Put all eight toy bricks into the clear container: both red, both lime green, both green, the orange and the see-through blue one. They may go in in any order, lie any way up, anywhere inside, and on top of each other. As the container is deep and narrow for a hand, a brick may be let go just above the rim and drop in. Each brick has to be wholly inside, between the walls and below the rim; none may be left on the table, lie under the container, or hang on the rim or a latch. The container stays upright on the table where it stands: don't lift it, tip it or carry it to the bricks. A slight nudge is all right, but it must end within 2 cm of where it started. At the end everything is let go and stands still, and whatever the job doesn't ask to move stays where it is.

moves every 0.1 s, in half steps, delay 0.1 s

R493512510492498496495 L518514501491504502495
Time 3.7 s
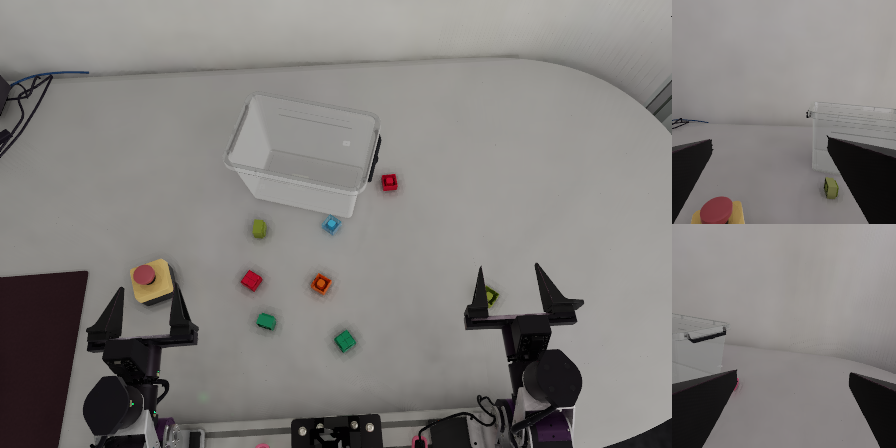C566 R567679312498503600599489502089 L418678304494501600600497506088

R487520522484496492495 L537528503481508501495
R483534525473492487492 L556540501472516503492
R487542522467492485495 L559540499468518504495
R493544518466490488493 L558540494466518505492
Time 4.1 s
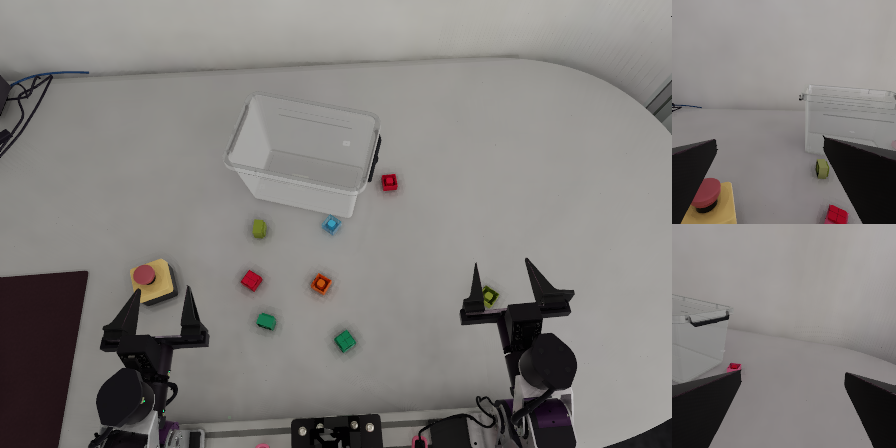C566 R565684316496517598598483507080 L425685304498515599600498502080

R495546514466488488495 L557542493466518505495
R508548507468490487492 L554544492466516505492
R508548501469488488494 L551544492468514507495
R515546497468488491492 L550546490468514507492
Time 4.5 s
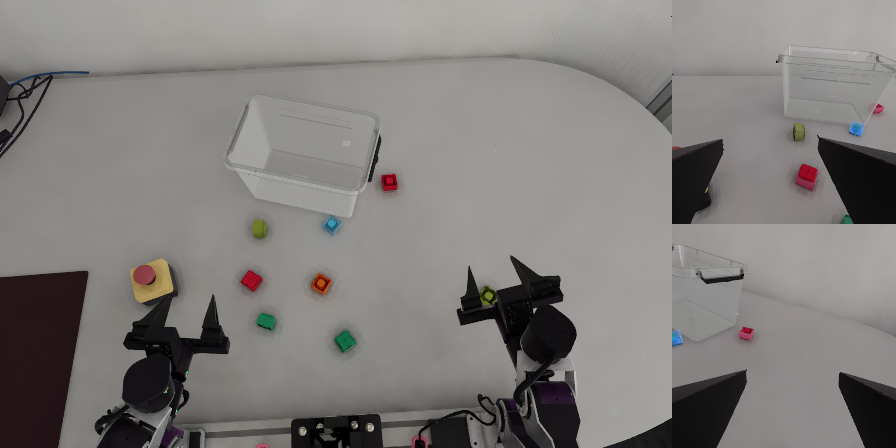C566 R564693317488538592595477522071 L434693303507536593600499493071

R516544495468486491494 L550548488466514508495
R521540495470486493492 L549548489467514509492
R521542492470484493495 L547546490469514508495
R523542491470482493494 L546548488469512508494
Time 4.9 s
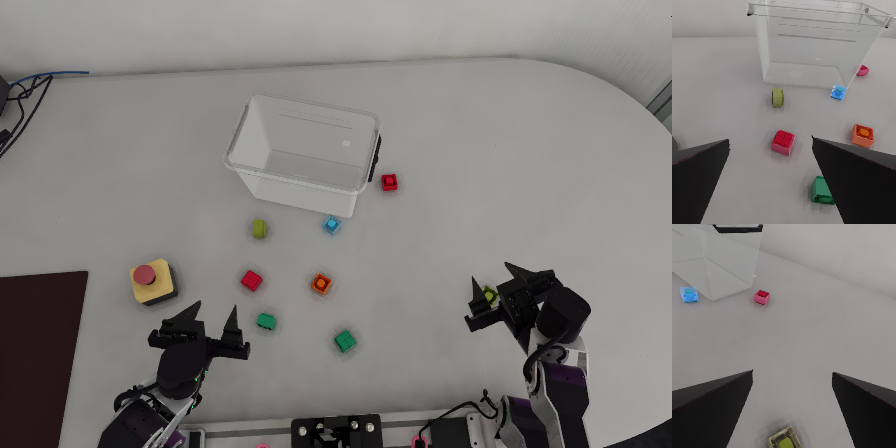C566 R566701316481557580589476539062 L443701301512554583599500485061

R522542489469482495500 L548548487469512508500
R522538489470482497500 L542542489469512508500
R520536490470480497500 L534536492469512508500
R518532491469478498500 L525528494470510510500
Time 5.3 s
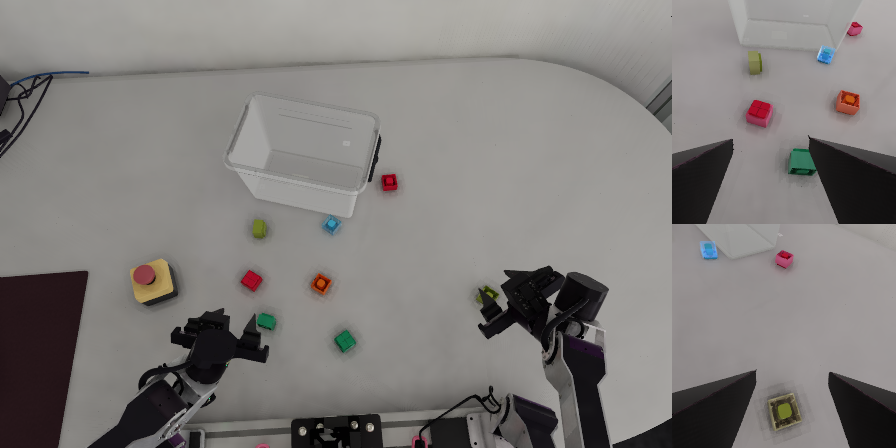C566 R570708313473572564580480557058 L451709299516570570597499478058

R514528492469476498500 L521524495472508509500
R511522494470474500500 L516518498472506509500
R510518497471474501500 L512516499472506509500
R512516499478482501500 L513512500482504506500
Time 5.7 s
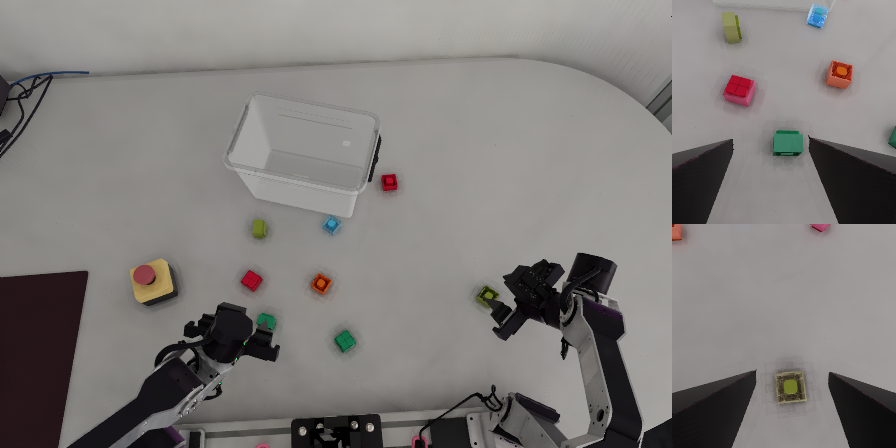C566 R571713311464584542567492574058 L454713298516582554596499473058

R512514499487492502500 L510512500491502504500
R510516497493496500500 L510512497492504503500
R509514496494496499500 L513512498494504502500
R509514496493494500500 L516512498494502502500
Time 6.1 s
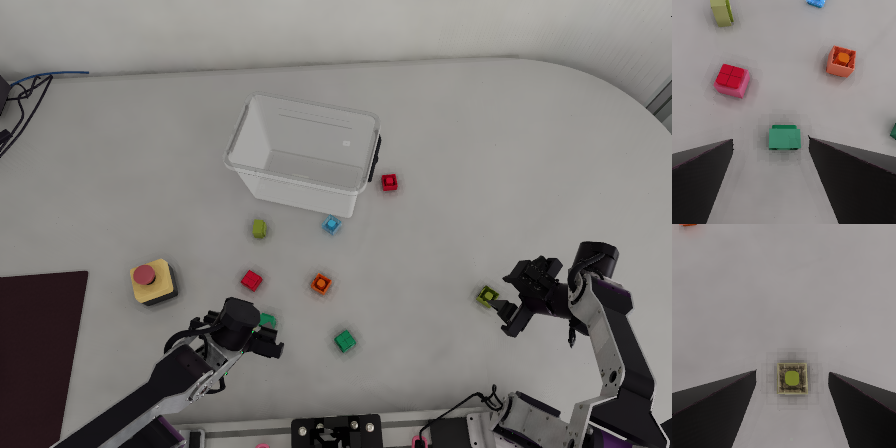C566 R573715311461586534563497578058 L455716298515585550596500472058

R508512497496496501500 L514510499
R506508498 L510504500
R504504499 L506500501
L506498501
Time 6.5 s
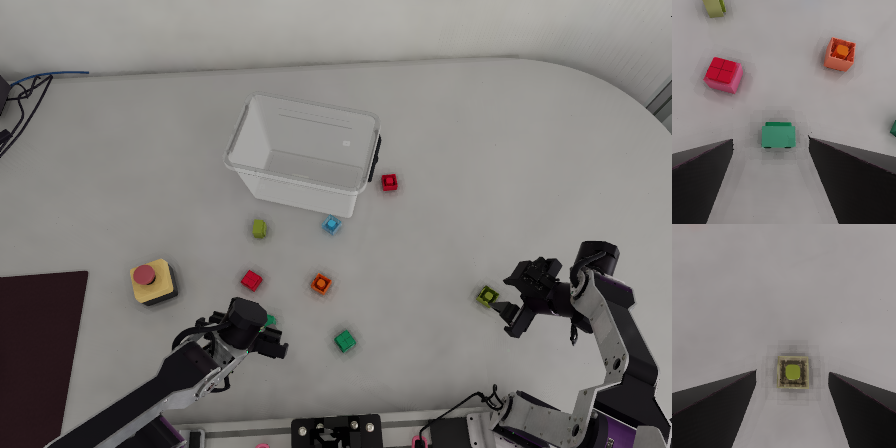C566 R574717310460586531561500579058 L457717297514587548596500472058

L506498501
L506496501
L503498500
hold
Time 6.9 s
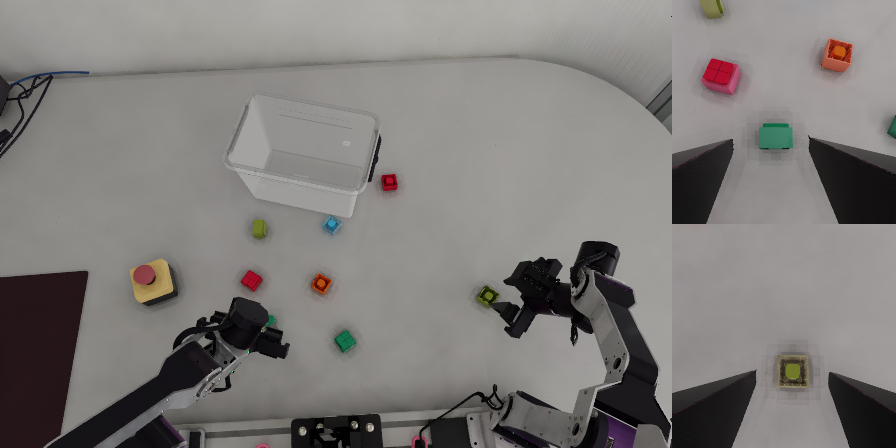C566 R574717310460586531561500579058 L457717297515586548596499471058

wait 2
R494522505499500498494 L504516505498504501494
R489544508499498498494 L508532511498508501494
R482554503497498502495 L508552514498508501495
R483550500 L501564512497504502500
